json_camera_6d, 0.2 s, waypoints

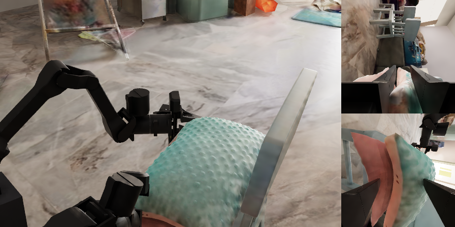R -55 210 1061, 33 0 95, 6 -100 -1, 77. L 84 28 1454, 100 -2 7, 2 -87 -49, 25. Camera 791, 0 -88 -47
{"right": {"position": [-0.055, 0.210, 1.061], "rotation": [-0.943, -0.058, 0.326, 0.057, -0.998, -0.015], "gripper": 0.077}, "left": {"position": [0.084, 0.028, 1.454], "rotation": [-0.074, -0.485, 0.871, 0.019, -0.874, -0.485], "gripper": 0.025}}

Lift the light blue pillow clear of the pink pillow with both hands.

{"right": {"position": [-0.053, 0.207, 1.062], "rotation": [-0.941, -0.070, 0.331, 0.060, -0.997, -0.040], "gripper": 0.077}, "left": {"position": [0.084, 0.026, 1.451], "rotation": [-0.074, -0.487, 0.870, 0.036, -0.873, -0.486], "gripper": 0.027}}
